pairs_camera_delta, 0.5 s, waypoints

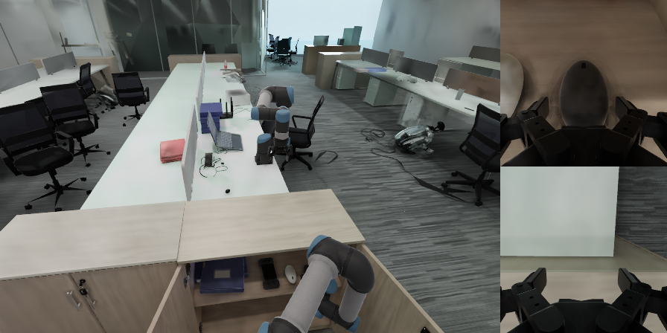R 175 -36 1476, 0 85 53, 99 -7 11, 85. L 355 640 1466, -9 25 96, 99 -7 11, 80. Camera 1342, 0 -85 -53

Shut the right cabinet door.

R: rotation rx=-0.1 ry=+0.0 rz=+0.0 grip=+1 | L: position x=+10 y=-59 z=-186 rotation rx=-1.5 ry=+0.0 rz=+0.0 grip=+1
